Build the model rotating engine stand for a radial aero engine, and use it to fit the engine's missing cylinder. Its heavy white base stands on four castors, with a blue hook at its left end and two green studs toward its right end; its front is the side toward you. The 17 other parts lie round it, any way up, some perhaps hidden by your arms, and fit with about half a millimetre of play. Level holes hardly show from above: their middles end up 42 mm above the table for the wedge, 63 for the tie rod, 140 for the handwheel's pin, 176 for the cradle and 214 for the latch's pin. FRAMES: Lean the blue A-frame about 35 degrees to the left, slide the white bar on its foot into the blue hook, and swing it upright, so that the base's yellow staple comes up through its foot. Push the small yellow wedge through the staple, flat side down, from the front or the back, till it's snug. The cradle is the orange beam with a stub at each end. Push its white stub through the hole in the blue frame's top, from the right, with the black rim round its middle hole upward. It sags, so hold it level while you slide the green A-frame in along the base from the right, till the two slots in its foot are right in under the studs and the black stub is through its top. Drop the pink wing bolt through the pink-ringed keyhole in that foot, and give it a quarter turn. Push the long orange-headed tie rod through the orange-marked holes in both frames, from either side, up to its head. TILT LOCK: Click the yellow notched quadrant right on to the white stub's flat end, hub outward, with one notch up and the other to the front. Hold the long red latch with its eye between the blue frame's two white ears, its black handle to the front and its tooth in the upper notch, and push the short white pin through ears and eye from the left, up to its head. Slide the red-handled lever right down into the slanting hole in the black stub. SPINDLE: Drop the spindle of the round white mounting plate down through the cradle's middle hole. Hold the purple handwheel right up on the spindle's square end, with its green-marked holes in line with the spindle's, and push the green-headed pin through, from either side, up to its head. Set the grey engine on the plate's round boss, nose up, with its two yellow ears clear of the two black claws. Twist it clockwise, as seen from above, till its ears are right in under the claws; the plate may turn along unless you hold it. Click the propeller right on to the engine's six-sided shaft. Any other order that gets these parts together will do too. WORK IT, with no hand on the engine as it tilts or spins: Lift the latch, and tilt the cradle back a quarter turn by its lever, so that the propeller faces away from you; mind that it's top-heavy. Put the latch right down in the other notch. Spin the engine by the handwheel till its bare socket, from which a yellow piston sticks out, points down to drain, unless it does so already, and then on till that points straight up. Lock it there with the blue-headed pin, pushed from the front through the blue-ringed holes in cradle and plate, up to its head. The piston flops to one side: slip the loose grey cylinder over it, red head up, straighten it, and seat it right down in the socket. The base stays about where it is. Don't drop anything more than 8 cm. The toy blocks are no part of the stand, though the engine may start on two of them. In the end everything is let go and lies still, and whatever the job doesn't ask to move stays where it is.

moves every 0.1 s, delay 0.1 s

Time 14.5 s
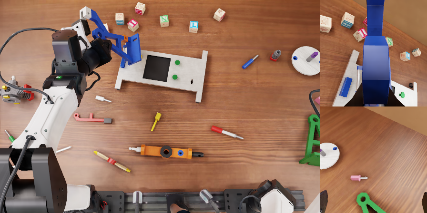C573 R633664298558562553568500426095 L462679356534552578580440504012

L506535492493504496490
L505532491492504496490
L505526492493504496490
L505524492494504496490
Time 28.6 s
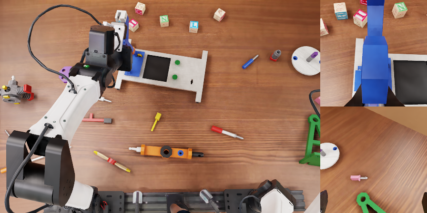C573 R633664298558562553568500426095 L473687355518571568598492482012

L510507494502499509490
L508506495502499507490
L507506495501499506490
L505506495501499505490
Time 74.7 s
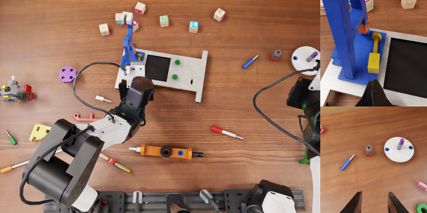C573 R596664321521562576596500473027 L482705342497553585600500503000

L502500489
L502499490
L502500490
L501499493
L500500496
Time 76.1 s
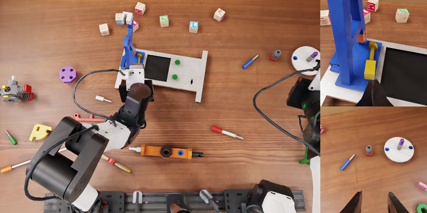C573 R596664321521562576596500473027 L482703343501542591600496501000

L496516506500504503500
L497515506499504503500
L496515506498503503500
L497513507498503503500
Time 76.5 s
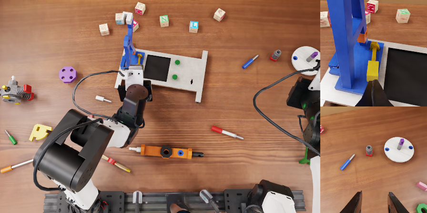C573 R596664321521562576596500473027 L482705344502540592600497499000

L497511506498503502500
L498509506499503502500
L499506505
L499508504499502502500
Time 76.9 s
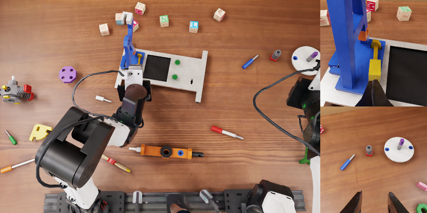C573 R596664321521562576596500473027 L481706345502540592600498499000

L499507504498502502500
L499508504
L500505504
L501502504
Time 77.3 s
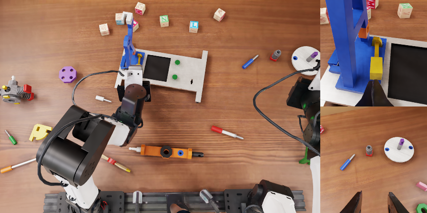C573 R596664321521562576596500473027 L481708345502542591600499498000

L502499504
L501498503
hold
hold
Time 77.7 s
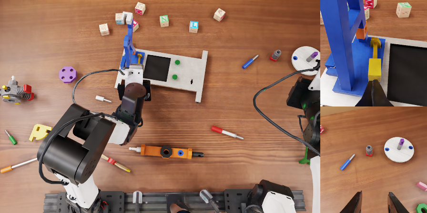C573 R596664321521562576596500473027 L481708345503541591600499497000

hold
hold
L500500503
L500501506
L500500508
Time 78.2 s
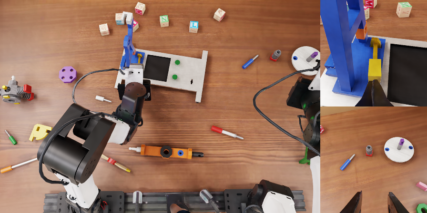C573 R596664321521562576596500473027 L481708346503541591600499497000

L500500507
L501498507
L501499506
L500500504
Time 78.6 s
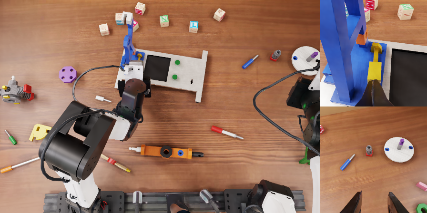C573 R596664321521562576596500473027 L481708349503541591600499497000

hold
hold
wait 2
L500500504
L500500507
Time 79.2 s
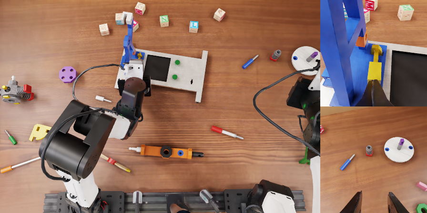C573 R596664321521562576596500473027 L481708350503542591600499497000

L500499507
L500499507
L501500507
L501500507
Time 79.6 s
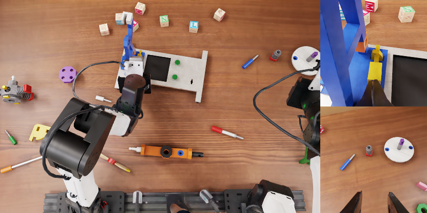C573 R596664321521562576596500473027 L481708352503542591600499497000

L502500507
L502498507
L502497507
L501497507
L501497507
L502497507
L501497507
L501497506
L502497506
L501498506
L501497506
L501497506
L501497507
L501497506
L501497506
L501497506
L501497506
L501497506
L501497506
L502498504
L502499502
L503497495
L504495490
L504494486
L503493483
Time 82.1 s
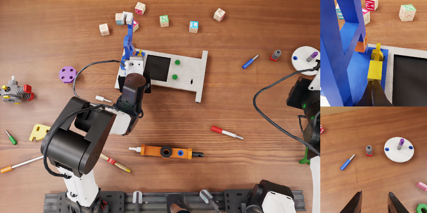C573 R596664321521562576596500473027 L481709352503543590600500497000

L504491485
L504489487
L503490487
L502490485
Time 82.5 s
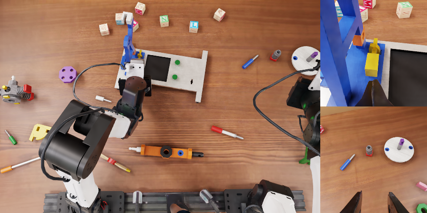C573 R596664321521562576596500473027 L482708349504543590600500496000

L502491485
L501491485
L501492488
L500493491501497499500
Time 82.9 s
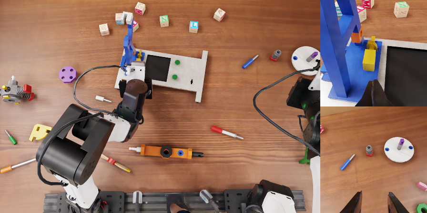C573 R596664321521562576596500473027 L482707347504543590600501495000

L500494492
L500494493
L501492494502498498500
L501492494502498498500
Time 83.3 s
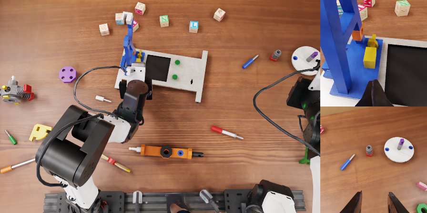C573 R596664321521562576596500473027 L482707346503543590600501496000

L500494495
L499498496
L499500498
hold
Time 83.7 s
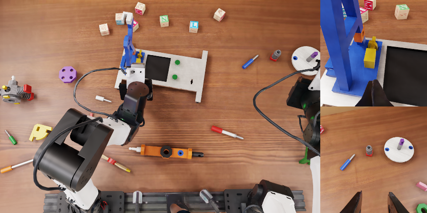C573 R596664321521562576596500473027 L482706345502542591600500498000

hold
hold
R488505503498495500506 L499494488
R476510507496489499506 L497488476499500501500
R457519511492481498508 L476475481497496501500
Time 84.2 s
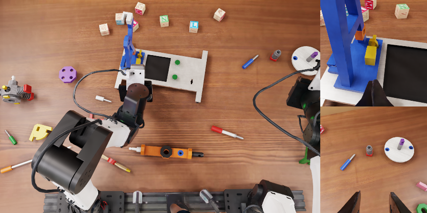C573 R594665322519563576597500476032 L482704341502543590600501497000

R444526512488474497505 L455465493496492501500
R435530508486470495508 L437458507496489500500
R431530504487467495506 L430456514495489500500
R429526497488466494509 L433452515496492499500
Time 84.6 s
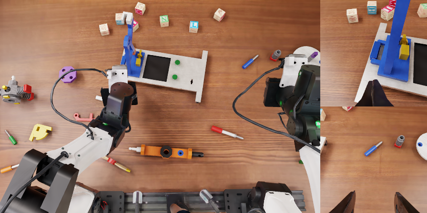C573 R574675325499573569600496506042 L462695337488552584599504512000

R429525492488465494506 L436446512498495498500
R430523485489465493508 L439446499499496498500
R431520482491464493506 L442446489499497498500
R433520474491464493509 L450448476499498497500
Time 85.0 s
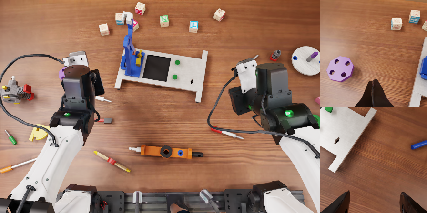C573 R551684320481583553590493543053 L438680334477559578597503526000

R436520470491464493506 L455449469500498497500
R439520463491463492506 L469456468501499497500
R441520460491463492500 L478462470502500498500
R445520454492463492500 L488472479501502498500
